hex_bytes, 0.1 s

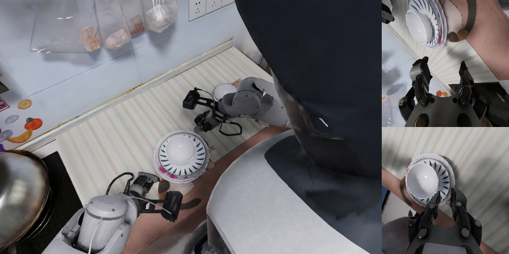R 24 698 442, -60 80 6, 34 18 92, 23. L -130 668 204, 17 82 55, -23 57 -78, 69. Camera 815, 0 84 54, 100 0 0

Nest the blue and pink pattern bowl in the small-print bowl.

7CB8587D27E37F6804CD18008008008008008006B9
